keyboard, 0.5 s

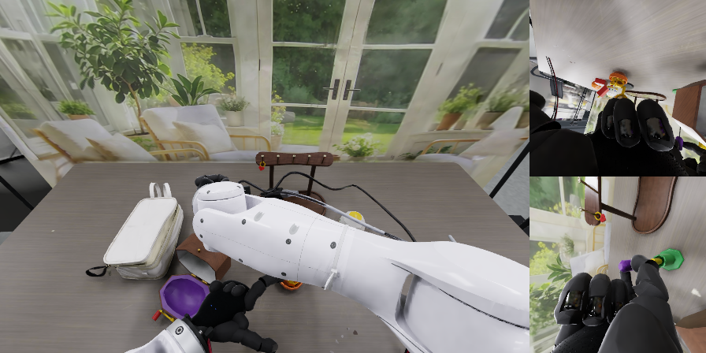R -96 462 409, 44 78 45, 72 -1 -69, 14, tips -12 -138 204, -2 -152 194, -10 -118 108, 4 -115 107, 15 -113 96. L 2 527 151, 78 61 -9, 20 -11 97, 91, tips -63 103 195, -44 215 193, -8 128 111, 4 125 96, 20 119 86. Camera 616, 0 68 73, 100 0 0

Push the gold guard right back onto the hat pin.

R> f31 x14 L> z2
